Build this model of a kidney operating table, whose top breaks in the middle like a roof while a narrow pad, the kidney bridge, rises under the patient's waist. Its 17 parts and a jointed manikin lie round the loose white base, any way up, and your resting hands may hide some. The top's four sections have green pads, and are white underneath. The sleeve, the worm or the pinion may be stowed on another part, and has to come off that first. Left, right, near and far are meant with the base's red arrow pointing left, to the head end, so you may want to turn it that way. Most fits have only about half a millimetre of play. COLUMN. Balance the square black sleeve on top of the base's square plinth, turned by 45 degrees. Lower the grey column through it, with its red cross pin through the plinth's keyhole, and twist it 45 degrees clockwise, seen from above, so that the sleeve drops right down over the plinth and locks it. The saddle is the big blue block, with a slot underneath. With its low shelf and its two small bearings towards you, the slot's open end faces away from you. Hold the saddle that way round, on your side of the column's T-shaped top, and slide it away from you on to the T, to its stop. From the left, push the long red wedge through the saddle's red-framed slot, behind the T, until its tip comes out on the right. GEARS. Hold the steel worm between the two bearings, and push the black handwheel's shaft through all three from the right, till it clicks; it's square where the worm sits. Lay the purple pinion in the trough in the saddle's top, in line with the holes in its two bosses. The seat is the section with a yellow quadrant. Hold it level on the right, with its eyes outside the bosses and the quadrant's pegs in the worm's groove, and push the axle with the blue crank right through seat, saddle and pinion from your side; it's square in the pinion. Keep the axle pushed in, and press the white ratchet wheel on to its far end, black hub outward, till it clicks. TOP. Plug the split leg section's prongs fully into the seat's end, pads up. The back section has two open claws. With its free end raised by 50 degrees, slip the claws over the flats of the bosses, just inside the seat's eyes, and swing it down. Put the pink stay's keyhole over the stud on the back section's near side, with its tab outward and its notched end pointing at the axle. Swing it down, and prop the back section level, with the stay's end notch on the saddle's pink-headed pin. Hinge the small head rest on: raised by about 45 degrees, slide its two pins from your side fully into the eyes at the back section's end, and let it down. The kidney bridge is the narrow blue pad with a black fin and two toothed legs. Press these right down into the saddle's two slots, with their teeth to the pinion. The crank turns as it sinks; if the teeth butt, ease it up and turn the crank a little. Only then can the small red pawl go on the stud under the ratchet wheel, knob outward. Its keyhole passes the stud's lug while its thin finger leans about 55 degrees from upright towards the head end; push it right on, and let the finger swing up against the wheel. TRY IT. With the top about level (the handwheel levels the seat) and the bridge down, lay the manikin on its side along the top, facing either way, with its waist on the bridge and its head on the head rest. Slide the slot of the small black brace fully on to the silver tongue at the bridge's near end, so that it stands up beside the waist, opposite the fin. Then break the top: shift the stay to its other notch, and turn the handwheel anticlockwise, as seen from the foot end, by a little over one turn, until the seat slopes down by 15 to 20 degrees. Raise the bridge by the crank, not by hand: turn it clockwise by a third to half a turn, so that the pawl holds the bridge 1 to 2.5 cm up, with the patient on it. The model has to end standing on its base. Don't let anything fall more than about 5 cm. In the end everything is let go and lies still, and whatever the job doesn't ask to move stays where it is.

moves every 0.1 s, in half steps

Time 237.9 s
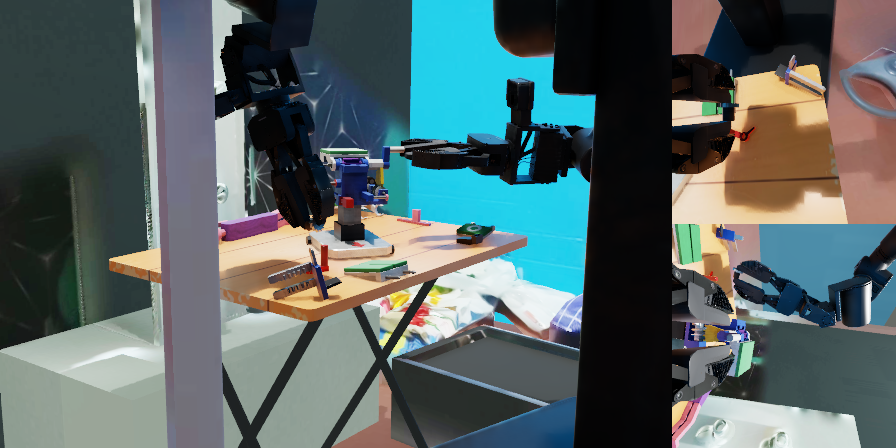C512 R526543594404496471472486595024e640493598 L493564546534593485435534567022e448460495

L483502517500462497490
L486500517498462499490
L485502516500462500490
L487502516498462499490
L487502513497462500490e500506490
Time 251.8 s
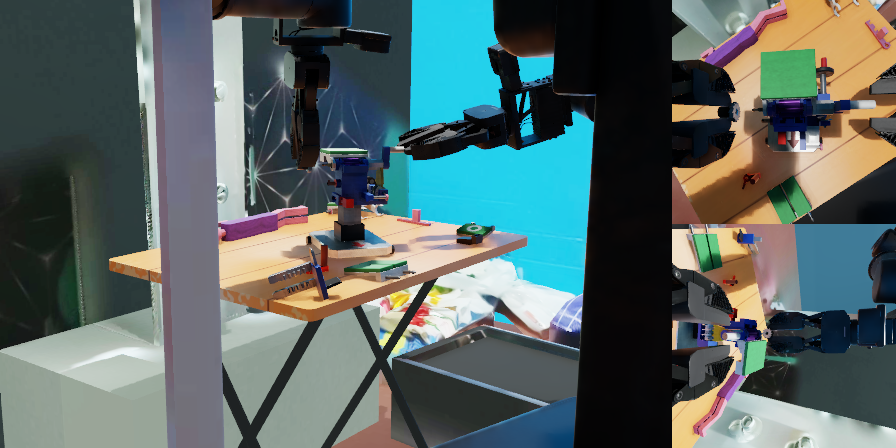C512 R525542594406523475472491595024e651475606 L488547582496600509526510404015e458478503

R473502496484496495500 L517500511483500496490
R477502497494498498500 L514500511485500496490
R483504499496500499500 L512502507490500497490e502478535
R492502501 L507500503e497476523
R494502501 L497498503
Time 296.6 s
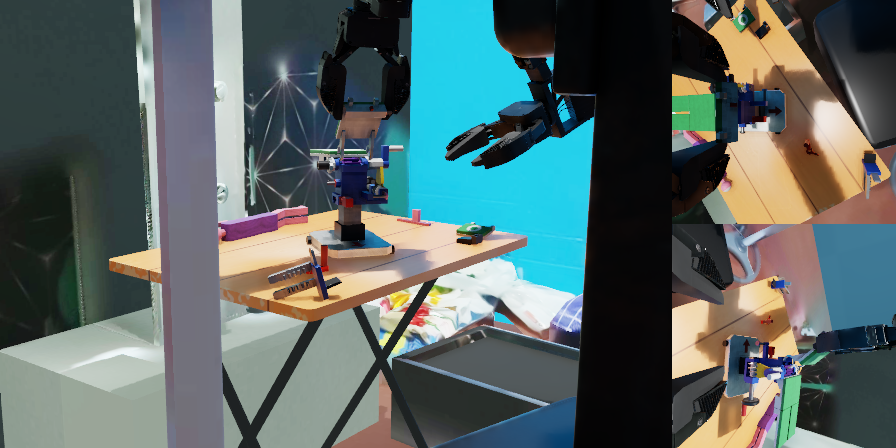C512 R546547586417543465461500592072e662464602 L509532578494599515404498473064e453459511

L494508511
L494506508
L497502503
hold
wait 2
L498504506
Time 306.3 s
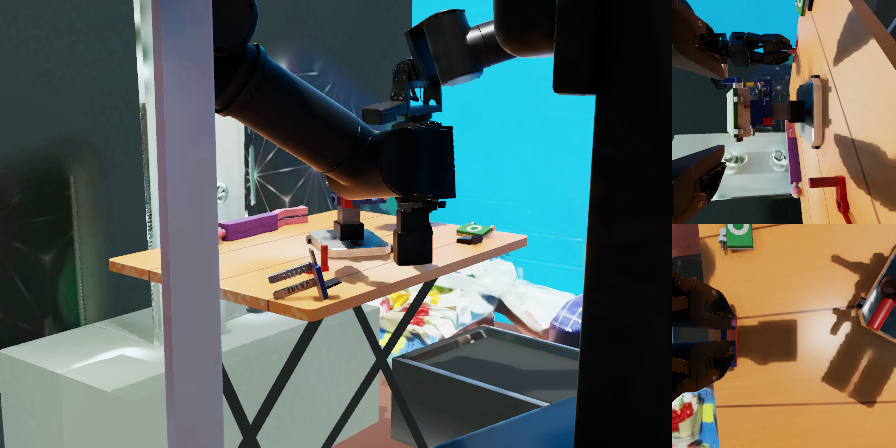C512 R536577641501600501428500569013e609480617 L511549569472518594404499472077e469494471

R501502498500500500487
R501502498500500500487
R501502498500500500487
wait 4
R500482497 L510494472
R500462497 L518488443
R496454502 L521494435
R495448491496502512490 L513500464
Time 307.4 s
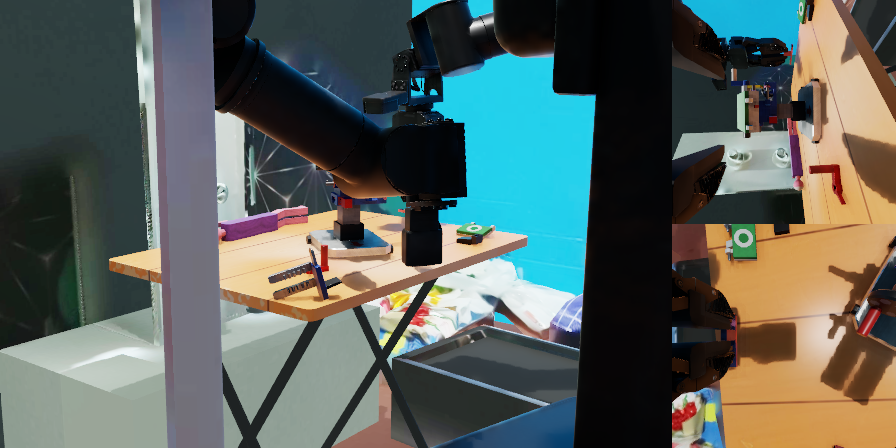C512 R537572639500600500428500570013e612478618 L514547560472518594404499472077e469493467

R496444476492502522490 L506502489
R497444462491502531490
R496448448488502534490
R500454446487502536490
R500460449487502536490
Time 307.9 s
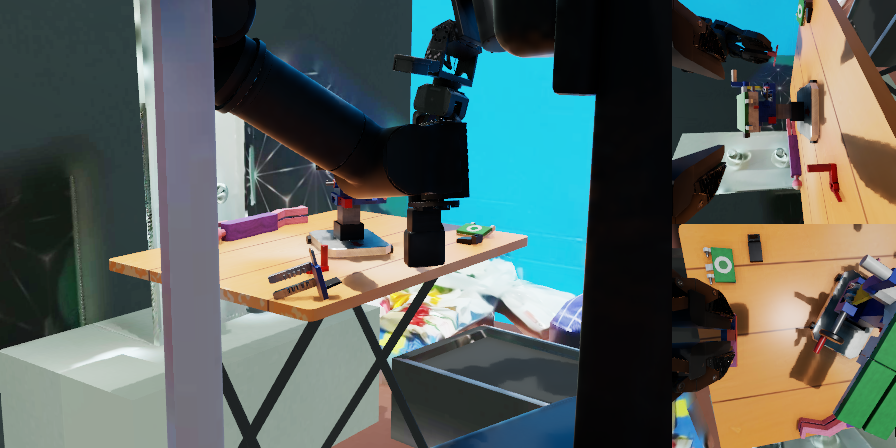C512 R537560629473596491432488572013e632474616 L514547559472518594404499472077e469493466

R504468450487502536490
R504474450488502537490
R506482451488504534490
R506486448486504533490
R504490450487502536490
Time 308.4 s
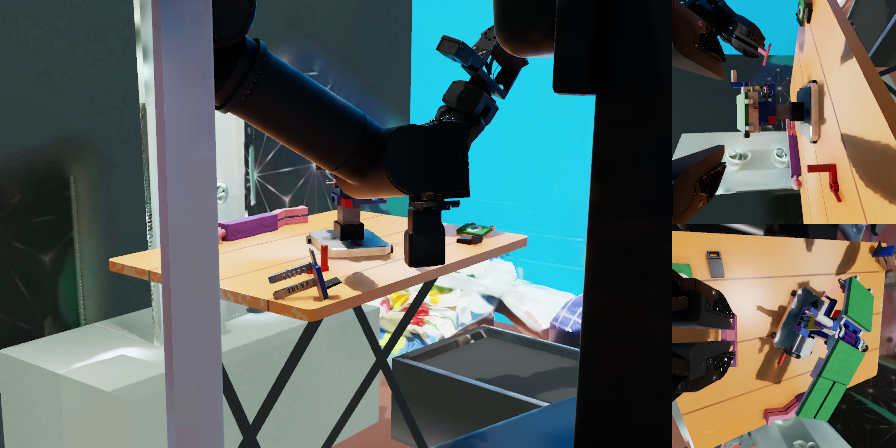C512 R538555615444581481440475576013e650469610 L514547559472518594404499472077e469493466

R507494449487502536490 Le496498512
R509498451486504533490 Le494498513
R509500451486504533490
R507502449486502533490
R509506448485502532490
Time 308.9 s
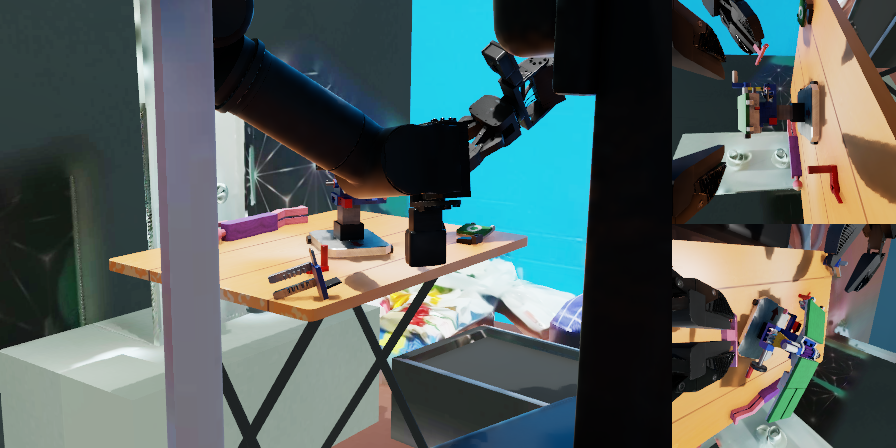C512 R538553603423559475449467580013e657467605 L515546559472518594404499472077e469493468

R503506448486504533490
R500508446486504533490
R494508444486502533490
R488508444486504533490
R482508449489504530490
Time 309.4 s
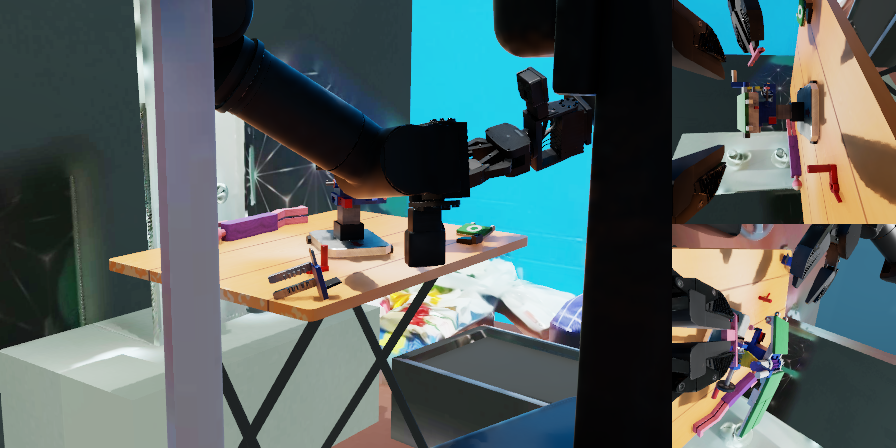C512 R536553589408528472463463585013e655480599 L514547559472518594404499472077e469493468

R482508455490502525490
R482504468491502521490e476556460
R484504475493502515490e480544464
R485502483496504512490 Le496498512
R488500490497502510490 Le494498513
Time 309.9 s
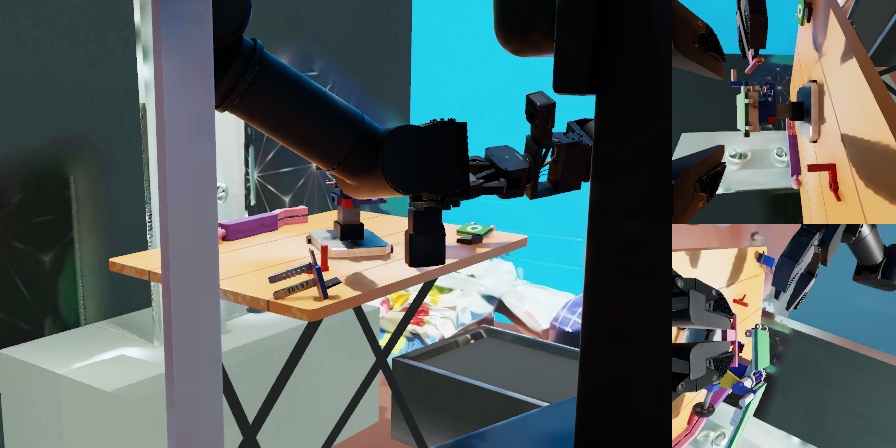C512 R531553578404508472471464589014e649493590 L514547559472518594404499472077e468493469

R491500492498502509490
R491500495499502507490
R491498495499502507490
R491498495499500507490
R493498497
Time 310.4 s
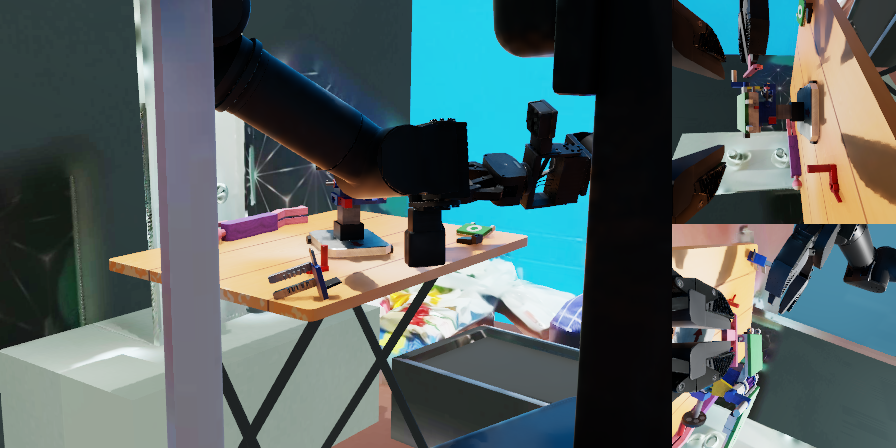C512 R530553575404502472474464589014e645498587 L514547559472518594404499472077e468493470

R493500497499502504490
R494498501
hold
R498500506
R498500506
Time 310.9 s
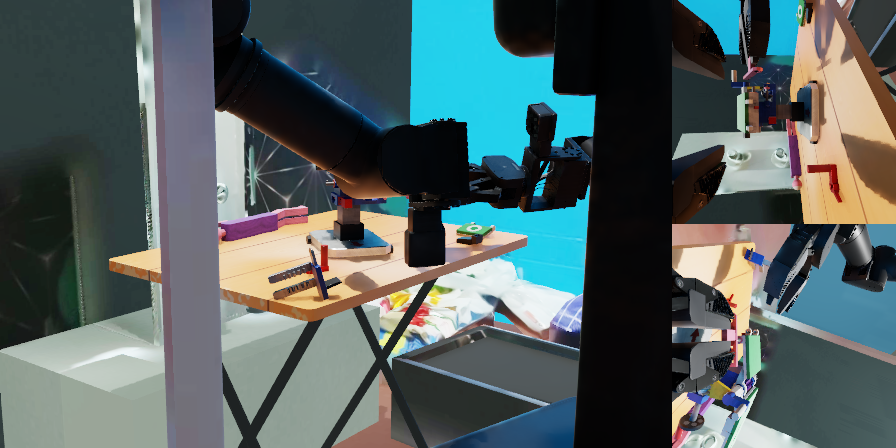C512 R529553574404500473475464590014e644499586 L514547559472518594404499472077e468493470

R498498506
R499498504
R499498504
R498498506
R498498506
R499498504
R499498504
R498498506
R498498506
R498498506
R497496503
R497496503
R498498506
R498500506
R498498506
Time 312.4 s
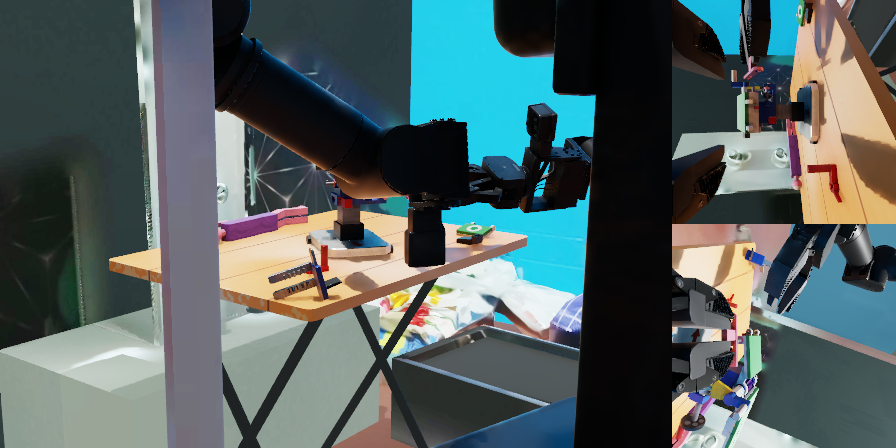C512 R529553574404500473475464590014e644499586 L514547559472518594404499472077e468493470

R498496506
R498498506
R498498506
R498498506
R498498506
R498498506
R492496514503498503490
R484492523506498502490
R480490528
R484490523
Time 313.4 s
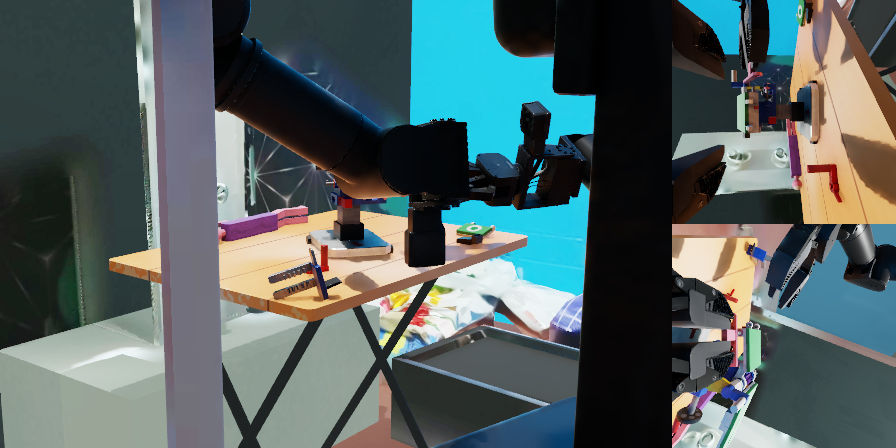C512 R527553577404500472474462589014e643499587 L514547559472518594404499472077e468493470

R486490517
R490494512
R491494511
R490494512
R487494513
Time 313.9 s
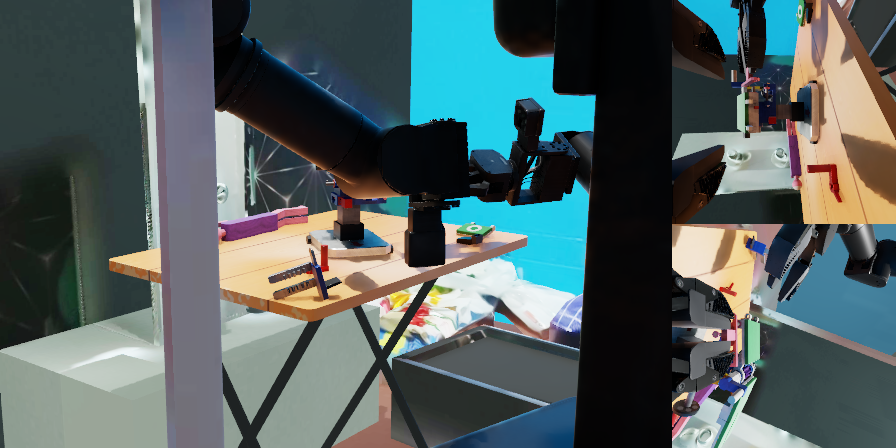C512 R525551579404500472474462589014e642499588 L514547559472518594404499472077e468493470

R487494513
R490494510
R495496506
R497496503
R497496503
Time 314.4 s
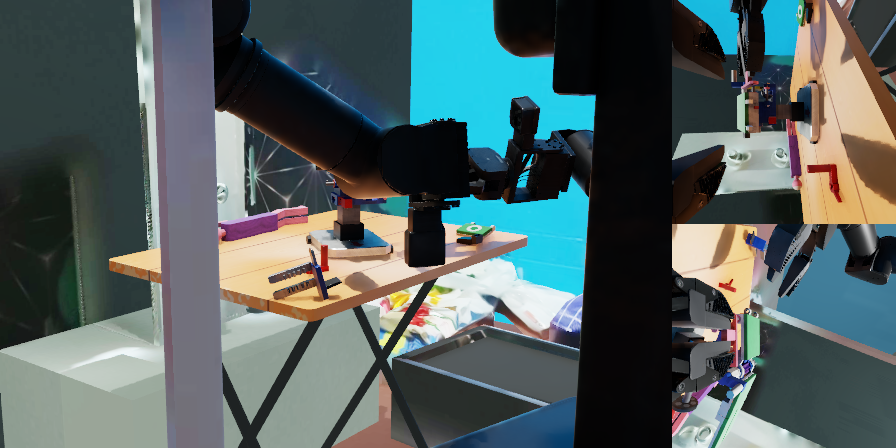C512 R524551580404500472474462589014e641499589 L514547559472518594404499472077e468493470

R497498503
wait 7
R498498499
R497498497498502499490
R493498497
R491498495
R494498498
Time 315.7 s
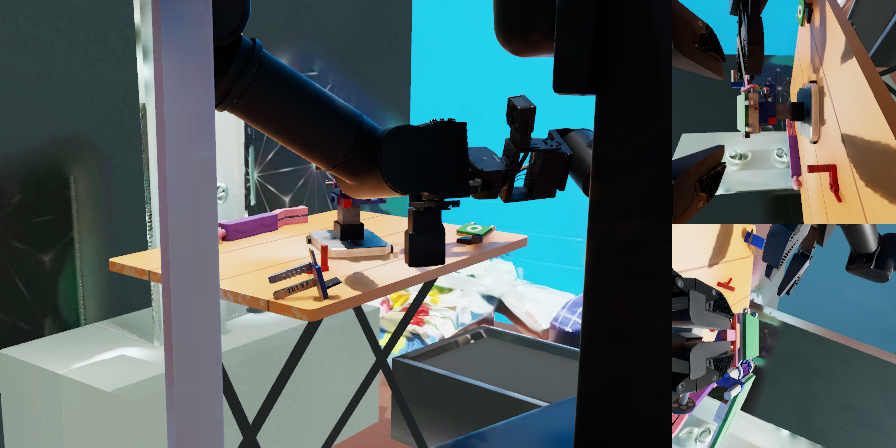C512 R522551580404501473475463589014e641499588 L514547559472518594404499472077e468493470

R491498498
R488500498
R490498497
R496500499
hold
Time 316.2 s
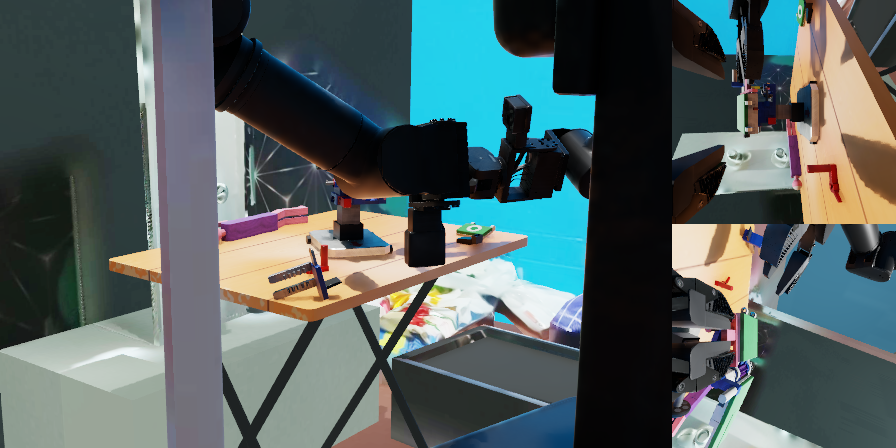C512 R521551579404501473475463589014e640499588 L514547559472518594404499472077e468493470

hold
hold
hold
R499500502487500497490
R500498500472500493490
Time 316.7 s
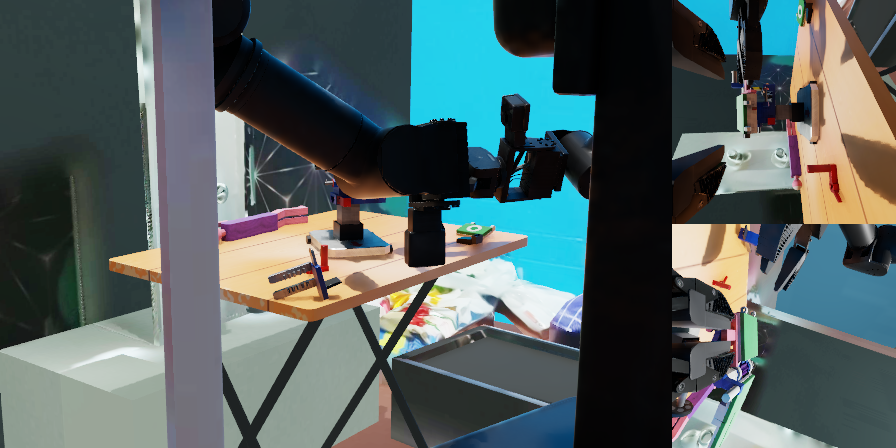C512 R520550580404500473475469592014e640499588 L514547559472518594404499472077e468493470

R501500496466498491490
R502498494465498490490
R502498494466498491490
R501498493466498491490
R501498493466500491490
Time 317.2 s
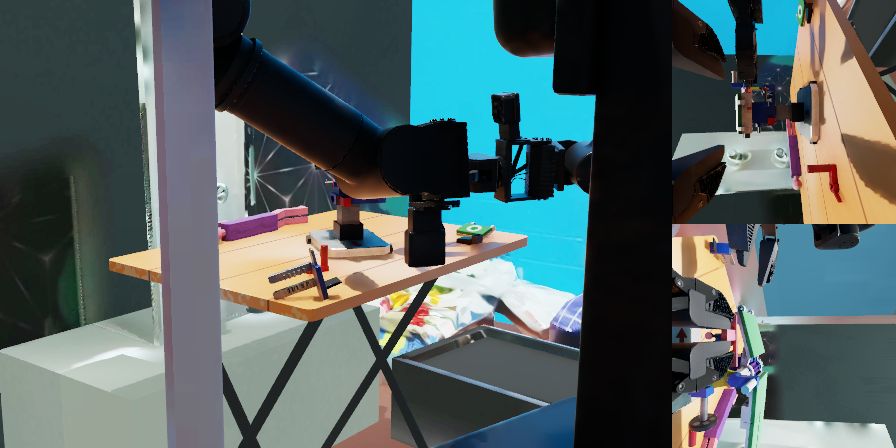C512 R520550580404500473473498596014e641499589 L514547559472518594404499472077e468493470

R501496493466500491490
R501496493465498490490
R501496493465498490490
R502494491465498492490
R502494491465498492490
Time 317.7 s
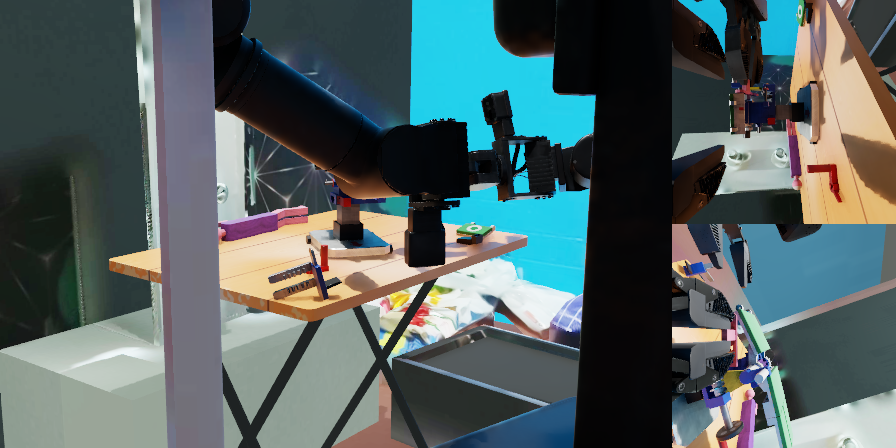C512 R520550579404500473475534590014e644496590 L514547559472518594404499472077e468493470

R503496493466500491490
R502496491466500491490
R502494491465498492490
R502494491465498492490
R501494493466498491490
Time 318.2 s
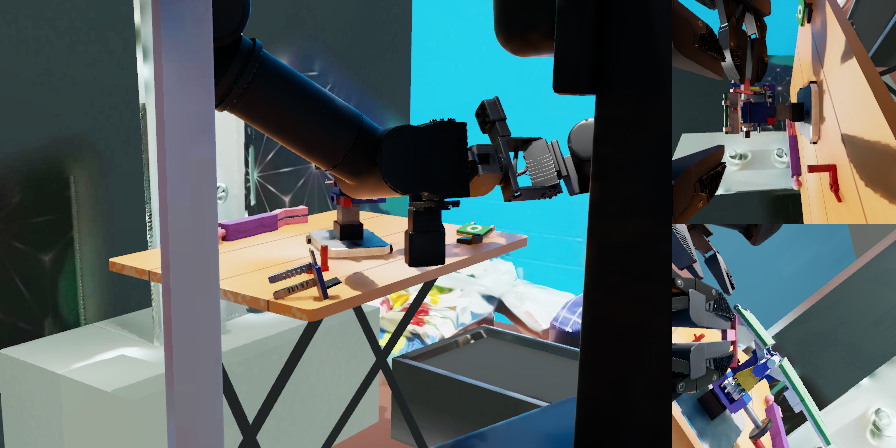C512 R521550579404499473479563575014e646494591 L514547559472518594404499472077e468493470

R502494491466498491490
R502496491466498491490e509496495
R502500491465500492490e508500493
R502502494465500492490
R502506491466498491490
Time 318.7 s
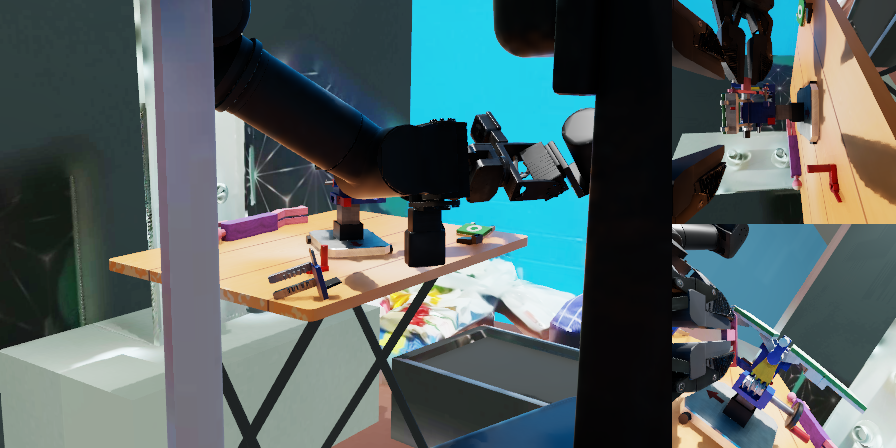C512 R521550577404499473485584552014e647494591 L514547559472518594404499472077e468493470

R501502493481498495490
R501500496
hold
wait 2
R501500498500500500515
R501500498500500500515
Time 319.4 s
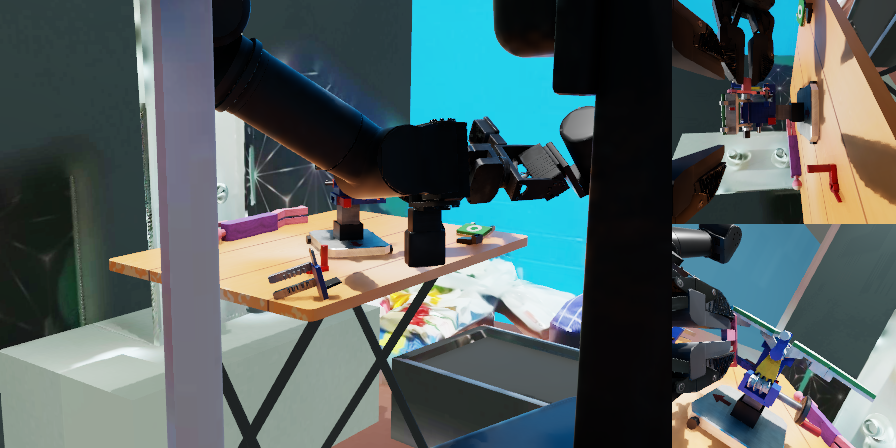C512 R521550577404499473486587547017e647493591 L514547559472518594404499472077e468493470

R501500498500500500513
R501500498500500500506
hold
hold
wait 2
R525502507
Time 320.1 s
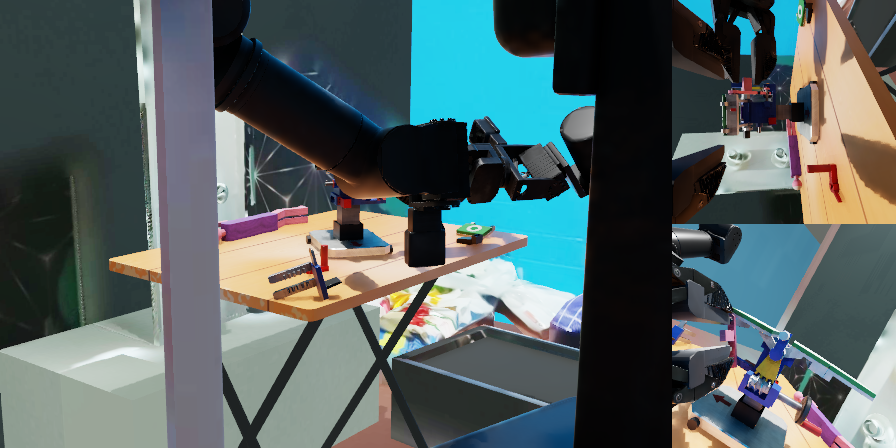C512 R522550577404499473485587547026e647493592 L514547559472518594404499472077e468493470

R550502514
R551506520507494495540
R536506522513488493540
R523504526523484490533
R517506527527480489516
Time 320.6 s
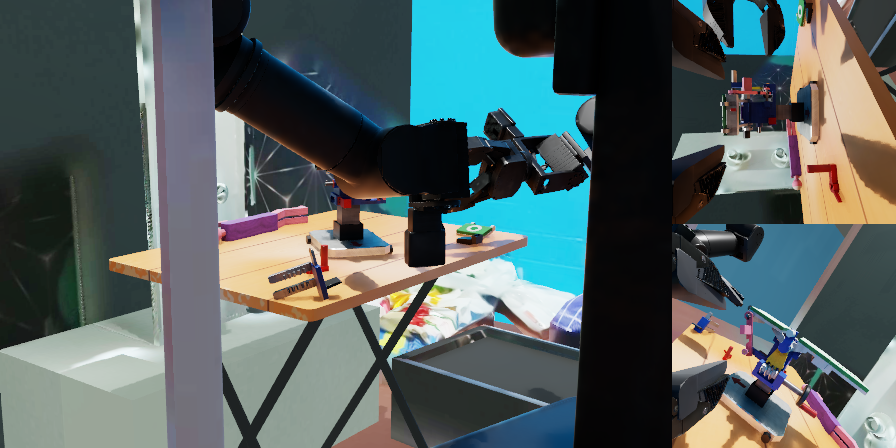C512 R532553581407509464486582555063e652485596 L514547559472518594404499472077e468493470

R513506526527478489506
R513508526527480489500
R513508526528480487500
R514508524527478486500
R513506526526478487500
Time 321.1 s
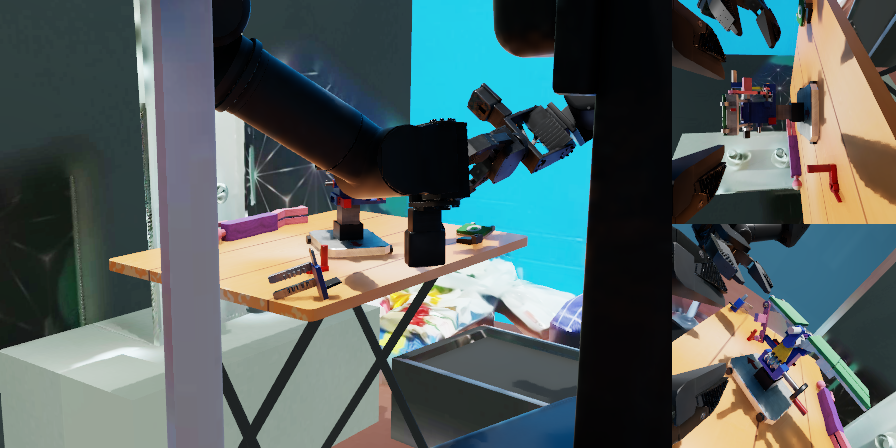C512 R537556586418530451483569571066e651478604 L514547559472518594404499472077e468493470

R514508527527478489500
R516508525528478487500
R514508524528480487500
R514506524527480489500
R514508524526478487500
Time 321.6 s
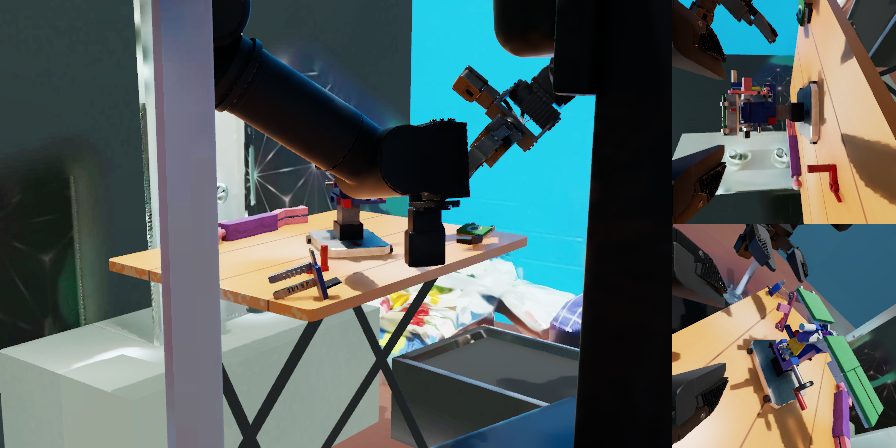C512 R541559591431550447476554581066e650473608 L514547559472518594404499472077e468493470

R514506524526478487500
R512504523527478489500
R514506521526478487500e491496508
R514506521526478487500e489500507
R508504525527478489500
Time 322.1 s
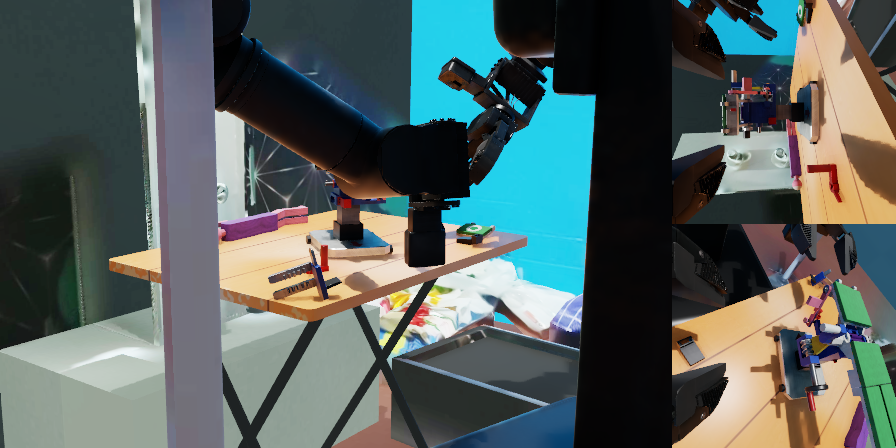C512 R547562598452572450464535586066e647470611 L514547559472518594404499472077e468493470

R511504524527478489500
R511506522526478487500
R515508520526478487500
R513506518526478487500
R515506520526478487500
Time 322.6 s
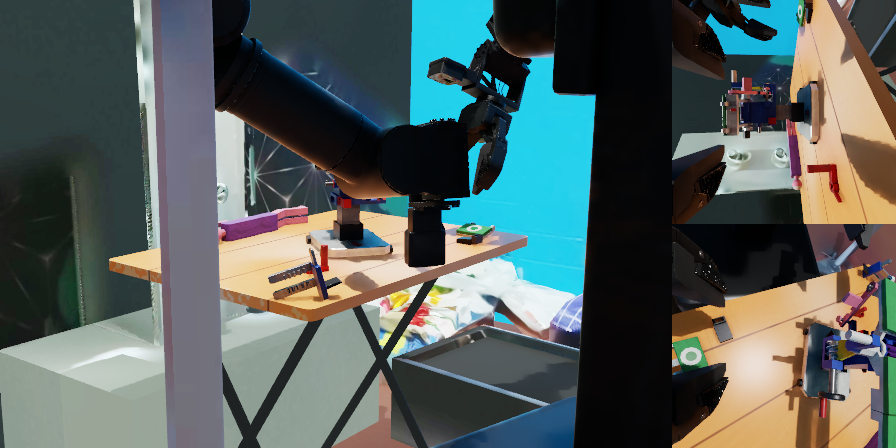C512 R551565604470588462450519584066e643469614 L514547559472518594404499472077e468493470

R513506518524478489500
R515508520526478487500
R516510518526478487500
R513508516526478487500
R516508515523480488500
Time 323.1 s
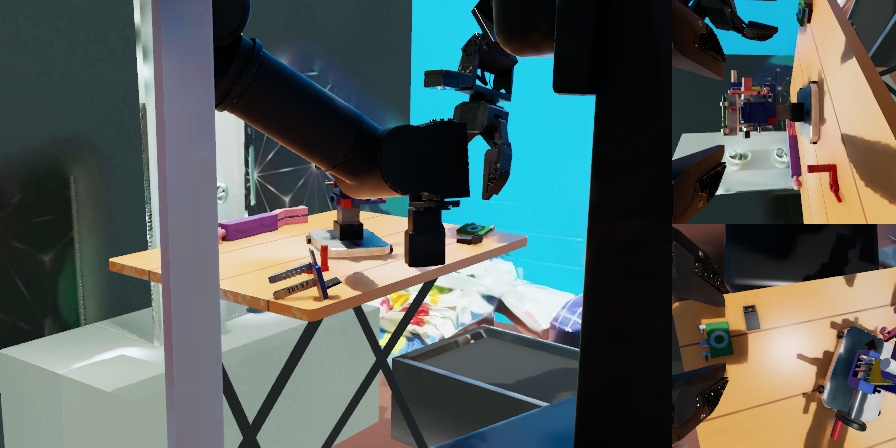C512 R556567610487597481436506576066e638469617 L514547559472518594404499472077e468493470

R511506512519482489500
R511506512515486491500
R505502504508492496500
R505502504508494496500
R505504509511492493500
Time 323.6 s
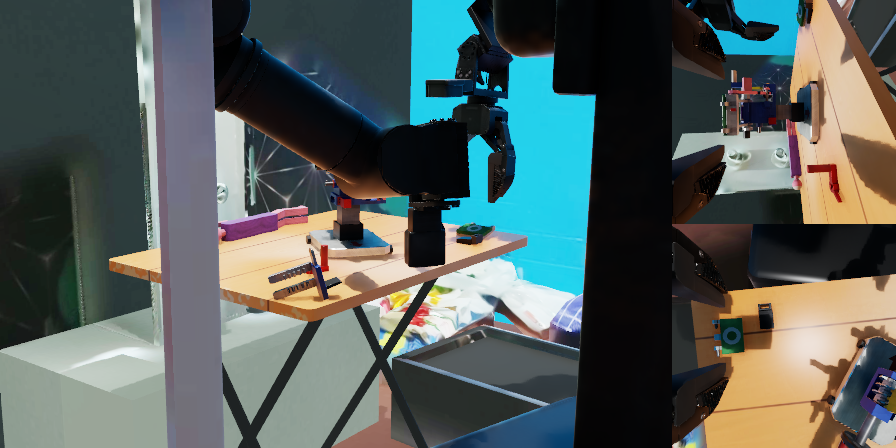C512 R558569613494599491429502570066e635469618 L514547559472518594404499472077e468493470

R507504508511490493500
R505504509512490494500
R507502508509492495500
R503502500504496498500
hold
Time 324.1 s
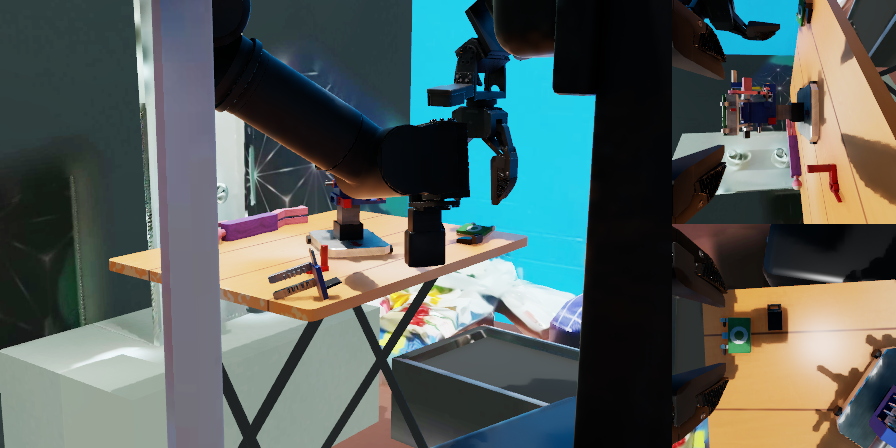C512 R559569614498600498425500566066e632470619 L514547559472518594404499472077e468493470

hold
hold
hold
R496518499
R494536495500500497500
R497530495
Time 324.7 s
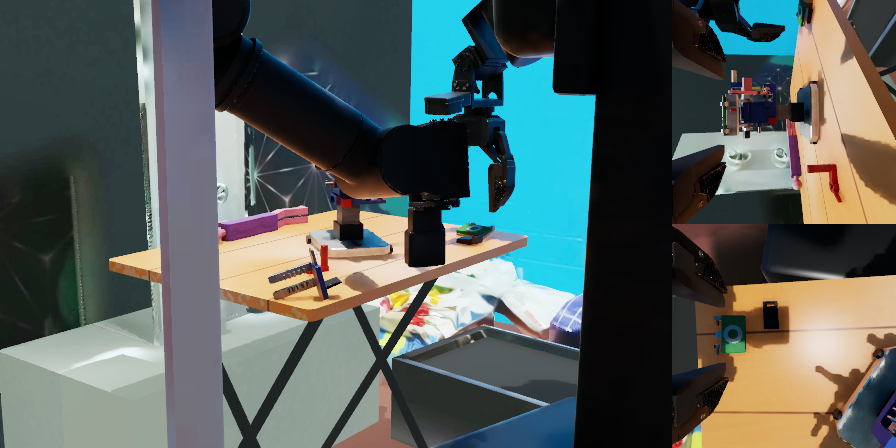C512 R559573613499600498425501566066e630472619 L514547559472518594404499472077e468493470

R498526496
R497528500
R498526496
R501522498
R498518499
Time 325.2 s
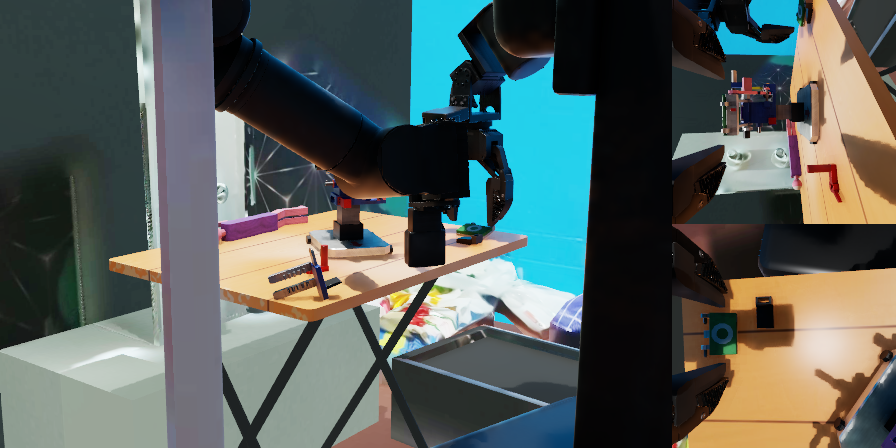C512 R558579613499600498425501566066e628474618 L514547559472518594404499472077e468493470

R501518498
R500512500
R501510498
R498512499
R500514497
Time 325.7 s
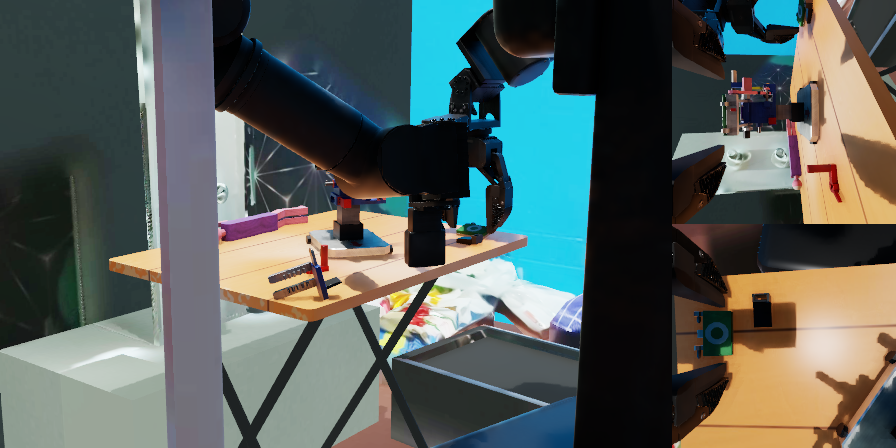C512 R558582613499600498425500566066e628476617 L514547559472518594404499472077e468493470

R501514498
R501508498500500500460
R501504498500500500460
R500500500500500500460
R503502497498500499460
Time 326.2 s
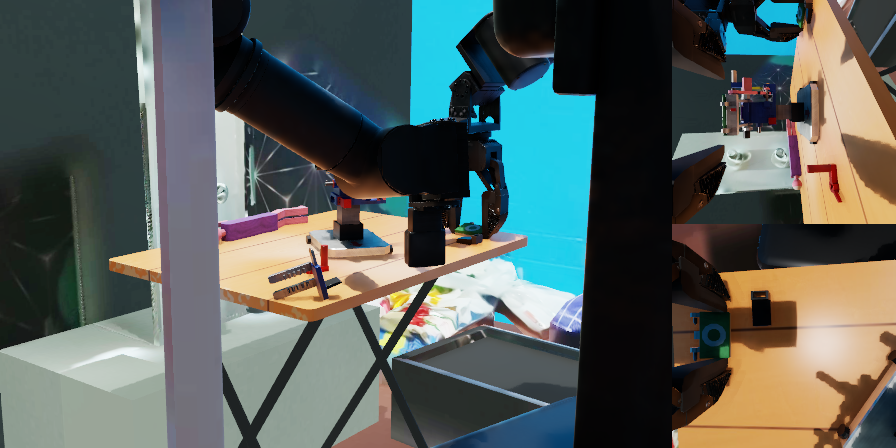C512 R557583613499600499425500566053e627476617 L514547559472518594404499472077e468493470

R503502497498500499460
R503502497498500499460
R503502497
R503502497
R503502497
R503502497
R503502497
R503502497
R503502497
R503502497
R503476497 L488500496493496487460
R503450497 L478500492489492473460
